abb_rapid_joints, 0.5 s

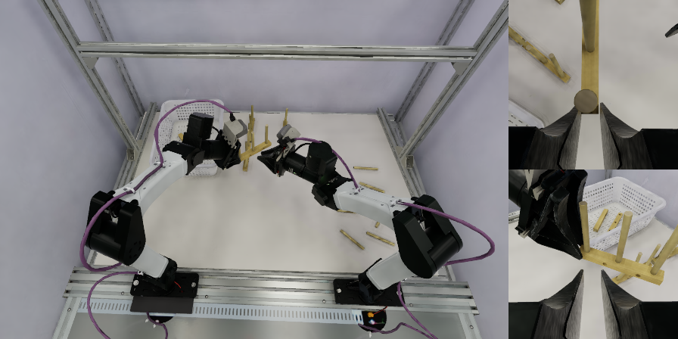R joints 37 87 48 36 -22 -1, 334 21 246, 51 86 -4, 86 -51 0, 16. L joints -20 85 66 -20 29 21, 361 103 193, 48 -67 -57, -81 -58 0, 18. Camera -181 15 928, 56 3 -83, 4 -100 -1
T_ROB_R: MoveAbsJ [36.5,86.7,48.2,35.7,-22.4,-1.5], vmax, fine, tool0;
T_ROB_R: g_MoveTo 16.0;
T_ROB_L: MoveAbsJ [-20.0,85.3,66.1,-19.9,28.6,21.1], vmax, fine, tool0;
T_ROB_L: g_MoveTo 17.6;

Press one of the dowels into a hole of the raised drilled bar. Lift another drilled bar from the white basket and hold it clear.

T_ROB_R: MoveAbsJ [28.2,79.2,50.7,4.3,-32.2,-16.6], vmax, fine, tool0;
T_ROB_R: g_MoveTo 15.2;
T_ROB_L: MoveAbsJ [-22.4,81.9,61.8,-16.3,22.2,15.4], vmax, fine, tool0;
T_ROB_L: g_MoveTo 0.0;
